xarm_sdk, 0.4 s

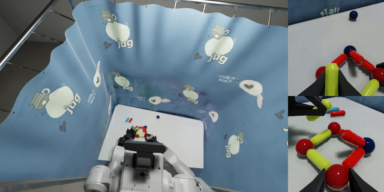R 375 -16 26, 59 73 -34, 78 -63 0, 34. L 417 86 75, 71 -52 -47, -58 -81 3, 17. Camera 53 12 1400, 49 2 -87, 9 -100 2
right.set_servo_cartesian([375.3, -16.0, 26.4, -179.9, -70.3, 51.1])
right.set_gripper_position(317)
left.set_servo_cartesian([416.8, 85.9, 75.2, 176.7, -61.7, -32.7])
left.set_gripper_position(165)

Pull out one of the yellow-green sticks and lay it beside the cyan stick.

right.set_servo_cartesian([375.3, -16.1, 26.5, -179.9, -70.3, 51.0])
right.set_gripper_position(255)
left.set_servo_cartesian([441.0, 137.0, 59.5, 178.2, -53.8, -29.0])
left.set_gripper_position(29)
